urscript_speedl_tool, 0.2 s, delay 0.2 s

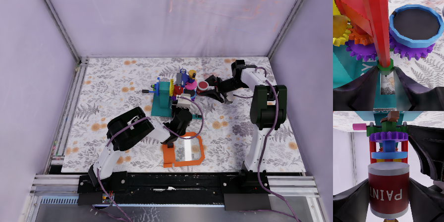R 163 822 609, -81 59 6, -6 1 -100, 54. L 58 894 571, 9 17 98, 99 5 -10, 22. Camera 965, -1 86 51, 100 1 0

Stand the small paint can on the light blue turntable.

speedl(in_tool([-0.015, 0.001, 0.022, 0.00, 0.00, 0.00]), a=5) # right
rq_move(216) # right
speedl(in_tool([0.000, 0.000, 0.000, 0.00, 0.00, 0.00]), a=5) # left
rq_move(255) # left
